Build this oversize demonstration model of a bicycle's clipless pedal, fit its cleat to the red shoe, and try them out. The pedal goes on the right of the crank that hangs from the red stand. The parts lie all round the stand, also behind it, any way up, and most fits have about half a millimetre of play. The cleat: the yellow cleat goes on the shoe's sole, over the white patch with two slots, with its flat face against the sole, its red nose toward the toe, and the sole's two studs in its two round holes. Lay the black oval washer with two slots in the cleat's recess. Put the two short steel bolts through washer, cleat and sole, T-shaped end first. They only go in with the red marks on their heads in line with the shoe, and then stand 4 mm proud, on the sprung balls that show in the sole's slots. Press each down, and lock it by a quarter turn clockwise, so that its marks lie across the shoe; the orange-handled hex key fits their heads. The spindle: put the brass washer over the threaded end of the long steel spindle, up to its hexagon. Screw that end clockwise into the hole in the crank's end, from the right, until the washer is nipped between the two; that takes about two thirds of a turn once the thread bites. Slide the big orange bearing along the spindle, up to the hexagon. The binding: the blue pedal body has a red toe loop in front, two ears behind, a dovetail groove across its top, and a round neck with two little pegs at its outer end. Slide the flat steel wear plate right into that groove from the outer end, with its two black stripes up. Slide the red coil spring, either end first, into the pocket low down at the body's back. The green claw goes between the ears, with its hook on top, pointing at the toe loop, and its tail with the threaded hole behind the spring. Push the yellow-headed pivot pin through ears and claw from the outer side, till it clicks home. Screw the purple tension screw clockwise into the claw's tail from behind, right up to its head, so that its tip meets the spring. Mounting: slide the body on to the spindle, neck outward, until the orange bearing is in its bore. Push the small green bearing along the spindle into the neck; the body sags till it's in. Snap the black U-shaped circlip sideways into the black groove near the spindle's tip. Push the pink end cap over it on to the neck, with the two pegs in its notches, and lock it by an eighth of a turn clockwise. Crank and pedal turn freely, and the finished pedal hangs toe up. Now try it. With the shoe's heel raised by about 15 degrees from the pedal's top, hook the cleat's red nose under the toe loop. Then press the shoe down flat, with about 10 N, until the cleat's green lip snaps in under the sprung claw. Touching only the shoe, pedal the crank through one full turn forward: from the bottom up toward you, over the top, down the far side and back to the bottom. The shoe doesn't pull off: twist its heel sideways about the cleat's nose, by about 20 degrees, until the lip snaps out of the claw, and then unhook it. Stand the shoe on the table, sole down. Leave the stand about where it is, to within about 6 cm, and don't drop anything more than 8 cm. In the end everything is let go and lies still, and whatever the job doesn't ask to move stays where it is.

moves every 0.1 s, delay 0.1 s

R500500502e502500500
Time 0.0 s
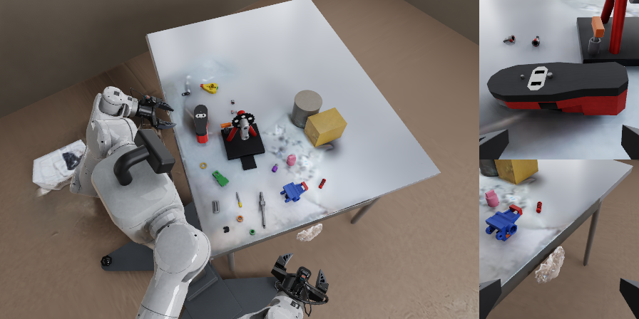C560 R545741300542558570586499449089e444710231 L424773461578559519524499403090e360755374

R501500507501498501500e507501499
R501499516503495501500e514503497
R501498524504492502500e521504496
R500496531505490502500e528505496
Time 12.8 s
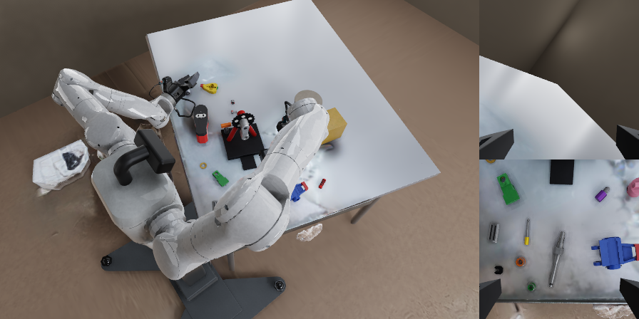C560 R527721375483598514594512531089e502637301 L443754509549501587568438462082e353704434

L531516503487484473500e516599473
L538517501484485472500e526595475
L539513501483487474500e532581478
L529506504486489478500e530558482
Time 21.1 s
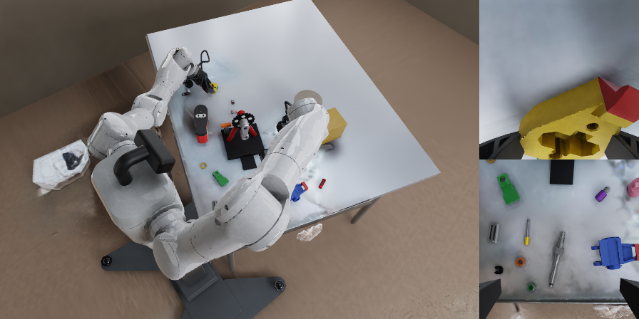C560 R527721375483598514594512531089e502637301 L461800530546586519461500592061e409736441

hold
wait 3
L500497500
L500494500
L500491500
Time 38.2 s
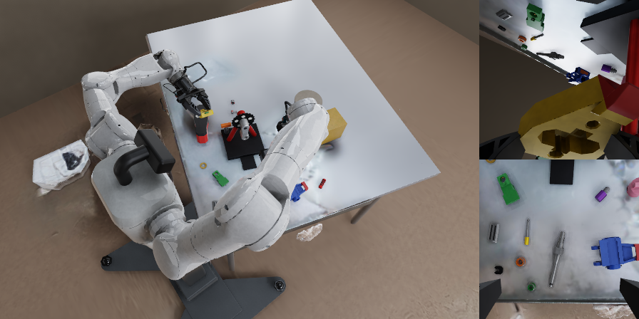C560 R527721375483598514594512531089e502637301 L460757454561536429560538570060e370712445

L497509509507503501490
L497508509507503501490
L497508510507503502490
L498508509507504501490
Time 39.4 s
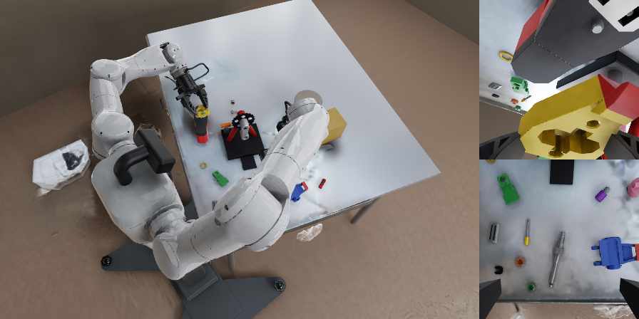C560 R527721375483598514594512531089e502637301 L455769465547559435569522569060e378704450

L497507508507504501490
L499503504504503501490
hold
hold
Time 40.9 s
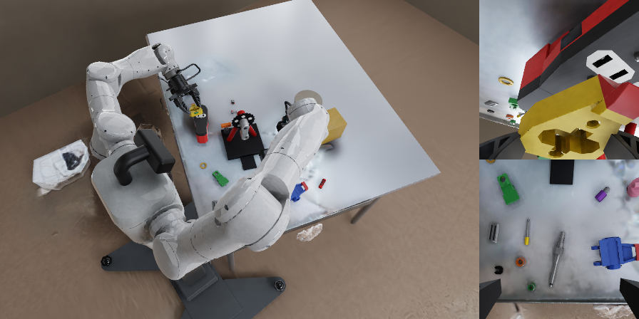C560 R527721375483598514594512531089e502637301 L445774471550562440565519574060e373705448

L467507511500492502490e482497492
L465506512501492502490e482495492
L463503514501491502490e482492492
L461501515502492503490e484489492
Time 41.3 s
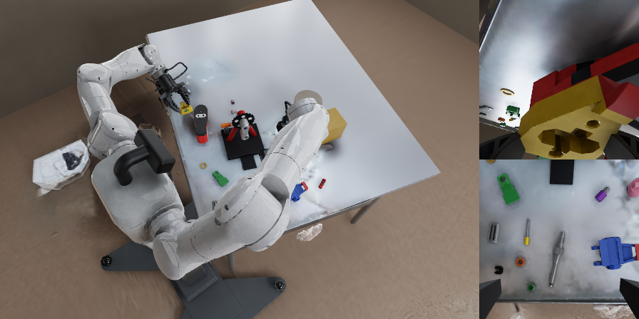C560 R527721375483598514594512531089e502637301 L433776476556563446556520581060e367704445

L460498516503493504490e485486493
L462493517504493504490e487483493
L465489519506494504490e490480494
L469487520507496505490e494478496
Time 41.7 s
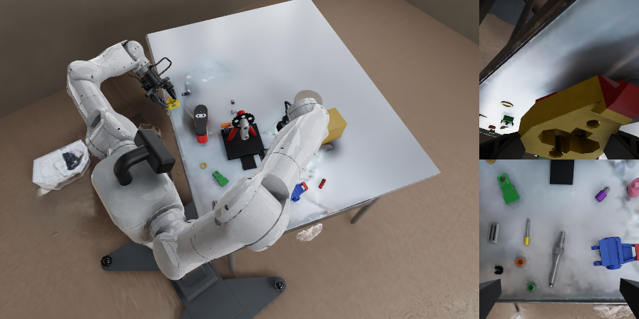C560 R527721375483598514594512531089e502637301 L418774482558568455547518587060e362698443

L475484520507498505490e499476499
L478486516506499506490e504474501
L481487514506501508490e508473503
L489486514506503508490e513475505
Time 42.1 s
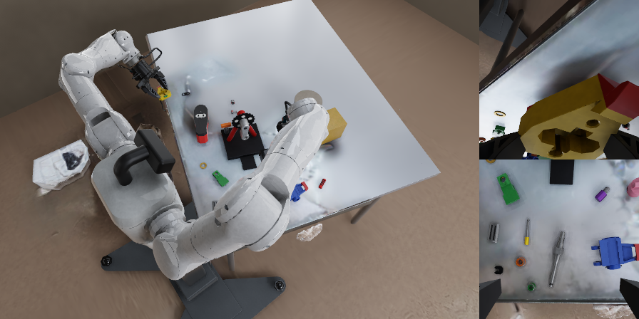C560 R527721375483598514594512531089e502637301 L410767490556575464543511589060e361689442

L500487513506505506490e517479507
L508489510505507505490e520482508
L515493506504508505490e523486509
L521498503503509504490e525489510
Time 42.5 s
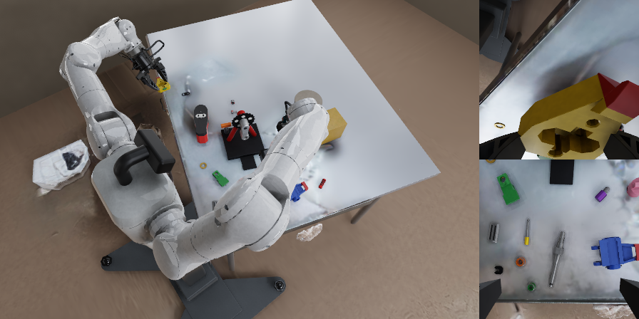C560 R527721375483598514594512531089e502637301 L411761496548582467550506587060e368681444

L527502500502510503490e528494511
L530507496500510503490e529498511
L533511491499510502490e529501510
L534516486498510502490e529504510
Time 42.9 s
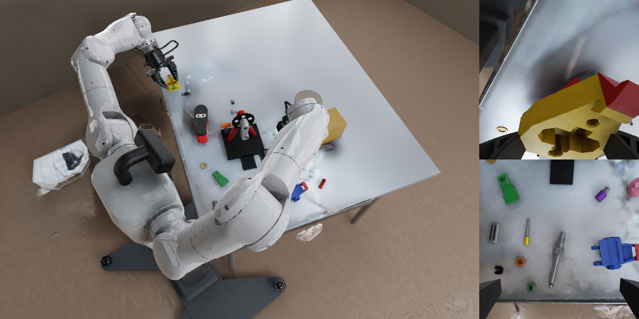C560 R527721375483598514594512531089e502637301 L423761496541584463561505579060e378678448

L534518483497510501490e528507509
L533520480496510500490e527511508
L531522479495509499490e524513507
L529522478495508499490e522514506
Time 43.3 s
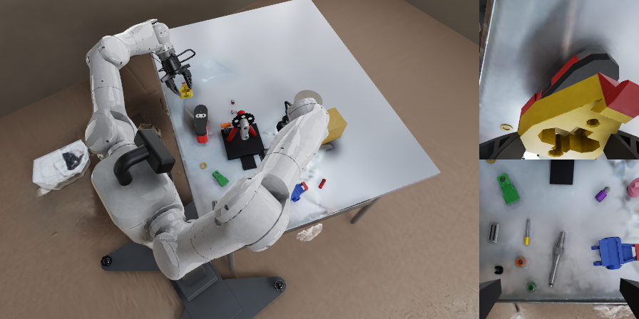C560 R527721375483598514594512531089e502637301 L437767489535582455571508570060e388681452

L524522478495507500490e519513504
L521519479496506499490e516512503
L517517481496505499490e513511502
L514513483496504499490e511510502
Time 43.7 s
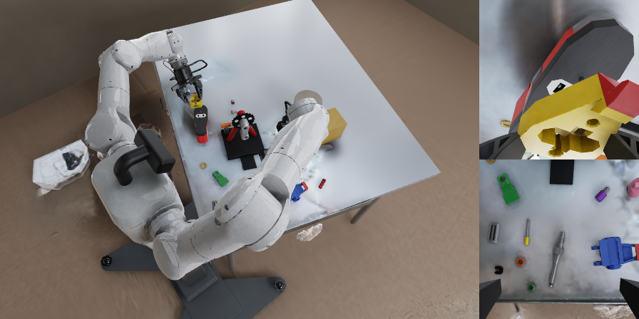C560 R527721375483598514594512531089e502637301 L447774481532579447577511562060e396686453

L510510487497503499490e508507501
L506506492e505504501
L503503497e502502500
L502501498
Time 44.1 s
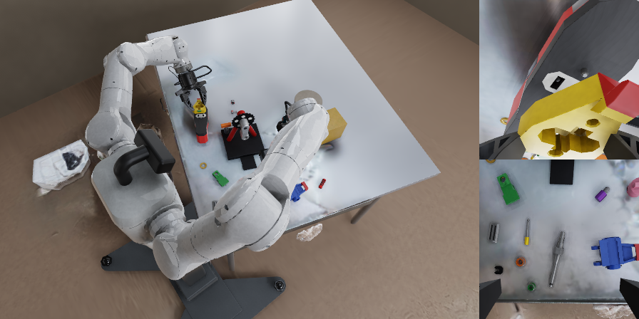C560 R527721375483598514594512531089e502637301 L450778477531576443579512560060e398688454

hold
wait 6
L500502500
L500504499
L500504499
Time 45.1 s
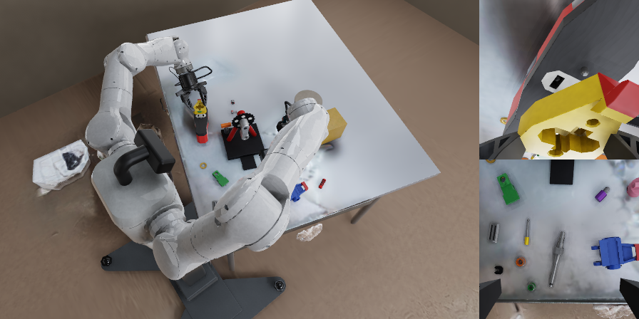C560 R527721375483598514594512531089e502637301 L450778477531576443580512559060e398688454

L500503499
L500504499
L500503499
L500502500
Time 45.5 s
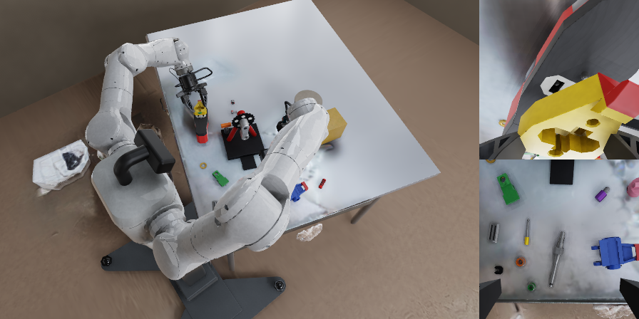C560 R527721375483598514594512531089e502637301 L450780476531576443579512559060e399689454

L500502500
L500503499
L500504499500500499490
L500504499
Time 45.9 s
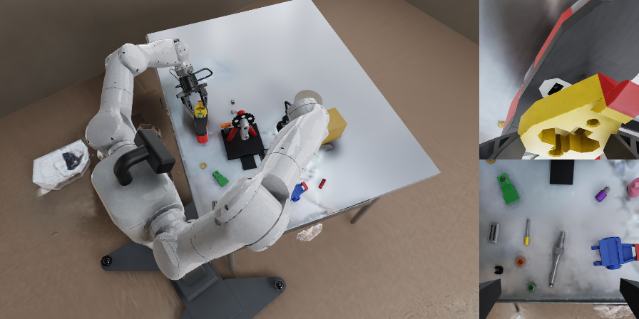C560 R527721375483598514594512531089e502637301 L451780476531576443579512560060e399689454

L500503499e506499500
L500502500e507499500
L499503500
L500503500500501499490
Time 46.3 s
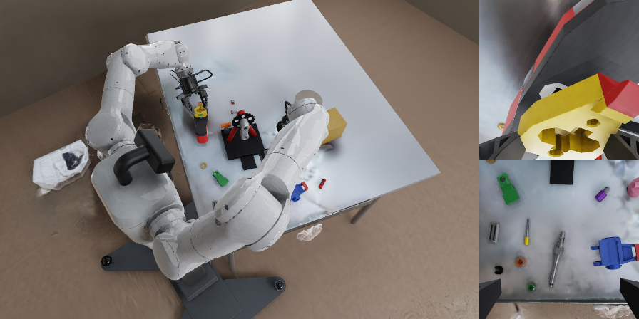C560 R527721375483598514594512531089e502637301 L451782476531576443580512559060e400689454

L500503499
L499504499
L500503499
L500503500
